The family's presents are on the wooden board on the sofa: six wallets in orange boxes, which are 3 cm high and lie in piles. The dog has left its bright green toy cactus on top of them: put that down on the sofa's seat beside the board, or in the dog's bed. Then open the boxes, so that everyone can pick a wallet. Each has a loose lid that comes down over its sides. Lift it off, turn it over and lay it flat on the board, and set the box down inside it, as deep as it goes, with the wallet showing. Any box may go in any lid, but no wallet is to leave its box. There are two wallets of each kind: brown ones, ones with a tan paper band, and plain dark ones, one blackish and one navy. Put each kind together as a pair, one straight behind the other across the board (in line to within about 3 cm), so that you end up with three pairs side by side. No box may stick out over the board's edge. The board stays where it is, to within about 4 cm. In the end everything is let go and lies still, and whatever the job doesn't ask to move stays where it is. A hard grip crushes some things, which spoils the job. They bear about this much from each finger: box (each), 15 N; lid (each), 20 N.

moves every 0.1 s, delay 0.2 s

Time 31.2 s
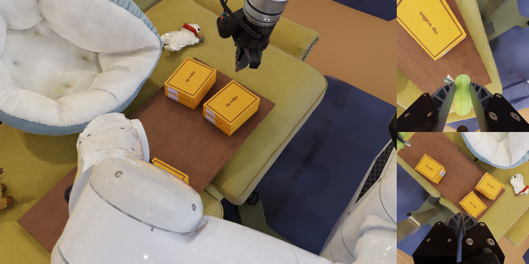C557 R524674405479598500493499600000e613574402 L452713325484599494538500407022e485584276

L475500474e494506478
L475500475e494508478
L478503475
L477505475
L477507474
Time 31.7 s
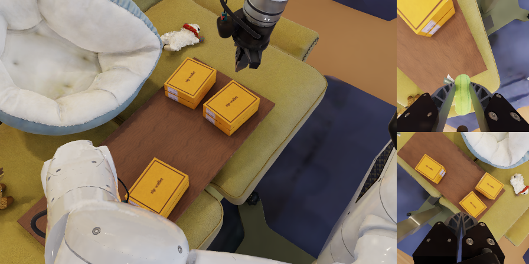C557 R524674405479598500493499600000e613574402 L441713313484599494538500407022e483586267

L477509475
L479513475
L479516476e493517489
L482521478e493520491
L485524482
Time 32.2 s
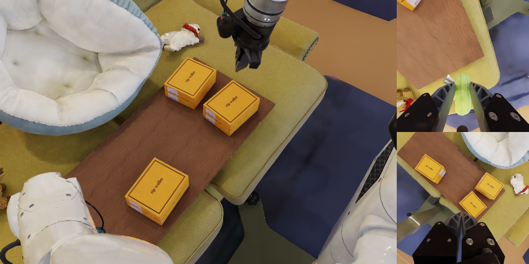C557 R524674405479598500493499600000e613574402 L428719300483598494538501408022e481592262

L489528486
L490530487
L495533490
L497534495
L500530498
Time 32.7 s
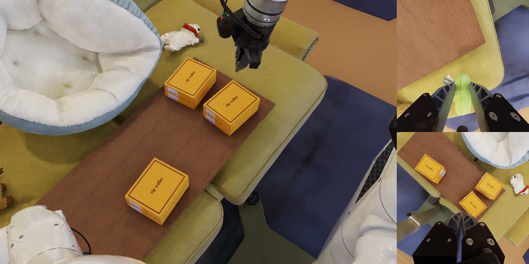C557 R524674405479598500493499600000e613574402 L423734294483598494539501408022e478602262

L501526499
L501519500e498517502
L501513500e498513500
L500506500500499500536
L499502500500500500536
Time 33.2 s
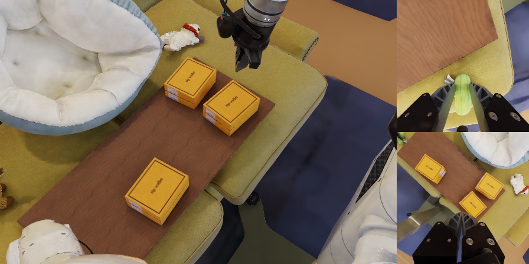C557 R524674405479598500493499600000e613574402 L424743294484598494539500408028e476609264

L499500500500500500524
L500500500500500500505
hold
hold
hold
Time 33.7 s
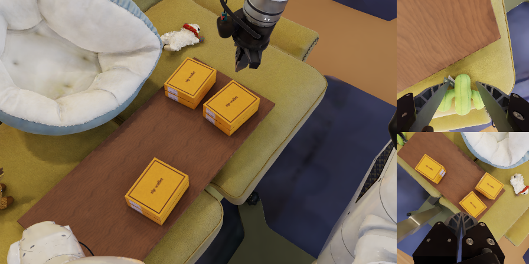C557 R524674405479598500493499600000e613574402 L423744294484599494539500408056e476609263

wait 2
L501493500
L502487501
L502473502
L504462502
L501474502
L499491501e501497493
L500499498
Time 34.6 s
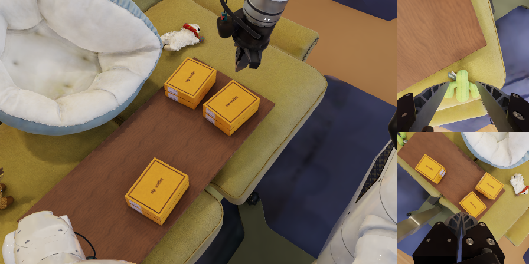C557 R524674405479598500493499600000e613574402 L425732295484599494539501408056e477603260

hold
hold
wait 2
R492500493501497504500 L502492501502497497495
R483500487502494507500 L503483502505495493495
R479500481503492508500e495490492 L501476507507493492490
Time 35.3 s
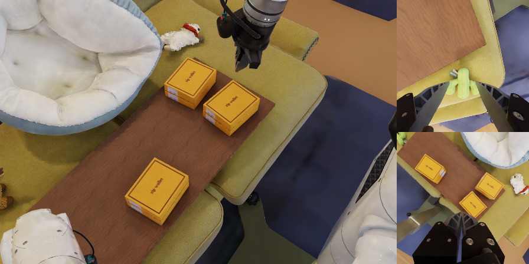C557 R523674404477597500492498600000e613574401 L427731294487599494540500408055e478601258

R477500479503491509500e493487490 L503475510508492492492
R479501480503491509500 L507478515508492492489
R477501480503491509500 L510482517508492492492
R477503478503491509500 L513486519508492491488
R477505478503491510500 L514489519508492491491
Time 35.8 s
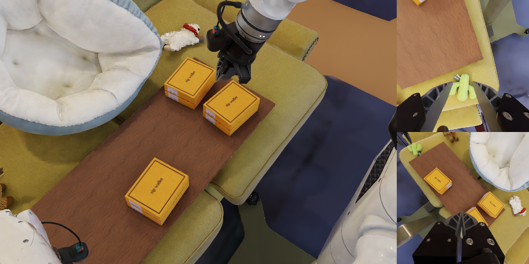C557 R509673393458591500476489597000e610572400 L432720301505600508554504416036e479601252

R478509478503491509500 L514493520508492491489e499510492
R478512478503491509500 L516495520508492491492e499512492
R480516479503490509500 L517497521508492491489
R482519480502490508500 L517498520507492490492
R484523482502491508500 L516500519507492490490
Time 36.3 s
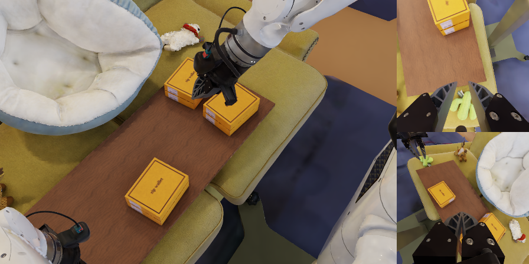C557 R496678383442581497464477590000e604576403 L441717312519595524567506426018e478604249

R485525483503491509500 L516501519508492491493
R489530485502491509500e483523513 L518501519508492491493
R491532487502492508500e484527513 L518500520507492490500
R494534490502492508500 L518500520507493490495
R494534491502491509500 L517501519507493491500e500516493
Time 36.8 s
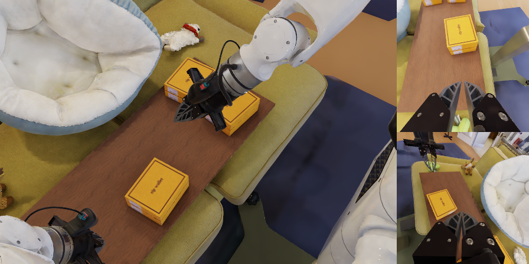C557 R488688376430571491455466583000e596584407 L449716322530587539577503436002e478608248

R497537494502492508500 L517501519508492491500e500517491
R498537495503492507500 L519500521508492490500
R501524498502496503500 L511501511504496494500
R502521499501496503500e496521505 L509501509503496495500
R498520499502494507500e496525506 L510499513505495494500
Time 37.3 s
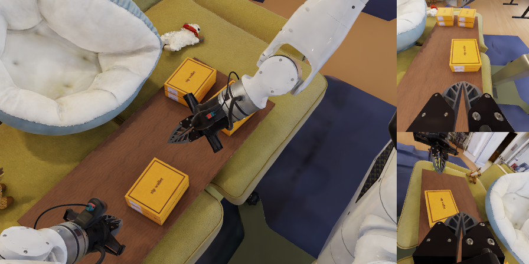C557 R486703373422561484450456574000e588596411 L457717331537577553584498445000e478614246

R500524500501496505500 L511500512505495494500
R502516500 L507501506503497496500
R501511500501498502500 L506500505502498497500
R499510500501497504500 L505499507502498497500
R501513500501498503500 L505500507502498497500
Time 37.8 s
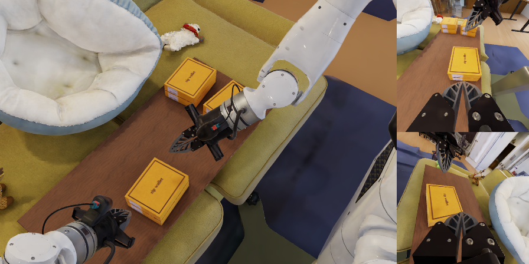C557 R484710372418554479449449569000e585604412 L461716336539570560587494451000e478616245

R502511500501498502500 L504500506502498498500
R501509499500498501500 L504500505502498498500
R500508501501498502500 L505499505502498498500
R500508501501498502500 L504500505502498498500
R501508500500499501500 L504499504502499498500
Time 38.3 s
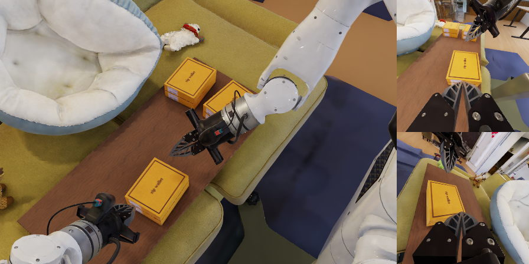C557 R484714372417550476448446566000e583609412 L463716338539566564589492454000e478618245

R501504500 L502500502
hold
hold
hold
hold
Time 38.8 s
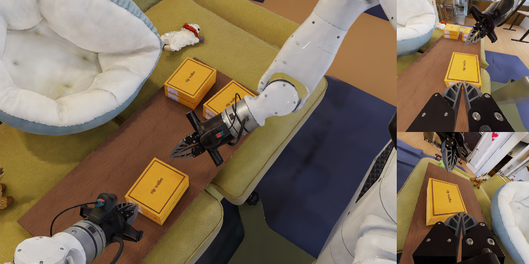C557 R485716372417549475448445566000e582612412 L464716339540564566589491455000e478619246

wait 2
R501509499 L500509500
R503518497 L501519500
R502523495 L502524500
R500522496 L502523500
R499516497 L502517501
R499511497 L502512501
R497504495 L502505504
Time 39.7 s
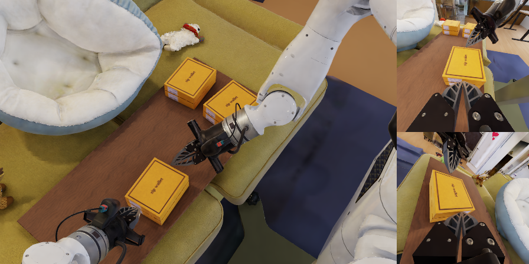C557 R485726371417550475448445566000e579617412 L465726340540564566589491455000e477623249

R496501494e500505500 L503502506
R495500493e500505500 L504500507
R495500492 L505500507
R497499495 L503500504
R498498495 L503499503e501502497
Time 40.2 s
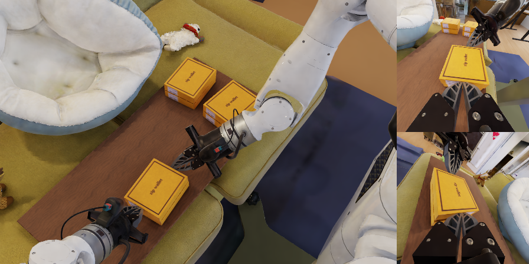C557 R484727369417550476449445566000e578620411 L466727342539564566589491455000e477624250

R499491495 L503492503
R499483495 L503484503
R498478495 L502478503
R498477495 L502476503
R499482495505495502500 L503481503503504504500
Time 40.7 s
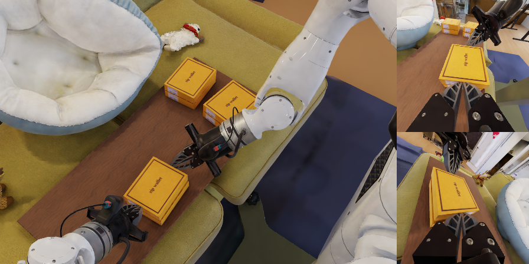C557 R484723369417550476448445566000e579617411 L466723342539565565589491456000e477623248

R499487495511491504500 L503487504506507507500
R499491495513489505500e500493499 L503491503507508508500
R500492493514488505500e500494499 L502493502508508509500
R500492494513488505500 L503493503508507509500
R499492495512487506500 L503494502508505508500
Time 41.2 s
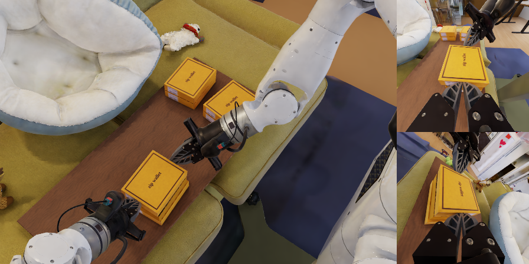C557 R484718369417550475444431546000e580612411 L465717342538564567584507446000e478620244

R499492496512486506500 L504493502509505507500e504504487
R499493496512486506500 L504493502509505508500e504505487
R498492497512486507500 L504493503510504508500
R498493498512486508500 L505493502510504507500
R499493498511486508500 L505494502509504507500
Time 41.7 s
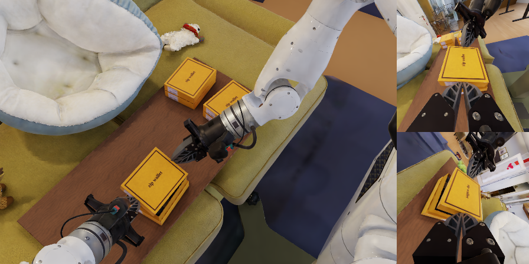C557 R484715368419548466445418515000e578608410 L465715342533559573576529442000e480621239

R499493497510486508500 L504494502510504508500
R499492497510486509500e500500500 L504493502511504509500
R499492497510486509500e501502501 L504493502510504509500
R498492499510488510500 L505493503510505509500
R498492499510488511500 L505492502510506509500
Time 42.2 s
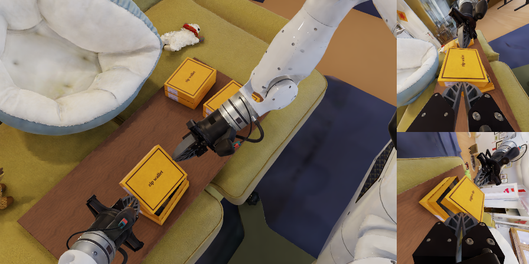C557 R485712368422544454458410485000e576607409 L464712342529551581566551444000e482623235

R500494497511488511500 L504493501509507510500
R499493497512489511500 L503492502509507512500e504509494
R499493496512491510500 L502492503509508514500e504509493
R499491497513493510500 L503492503508509514500
R499490496513493510500 L503492502507509514500
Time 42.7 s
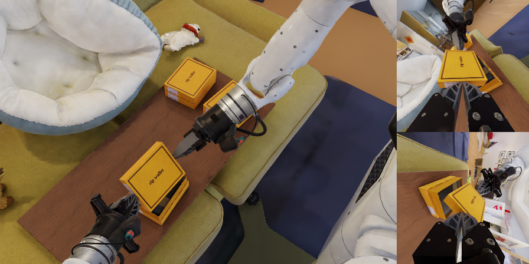C557 R485710369424539449481411459000e575607409 L465709343529544585544572447000e483625233

R500491495513493510500 L502492502506510514500
R499491495514493510500e501494499 L502492502506510514500
R500491495514493509500e501494499 L501491504506509515500
R498490496513494509500 L502491504507509515500
R499491496513494509500 L502491503507510515500
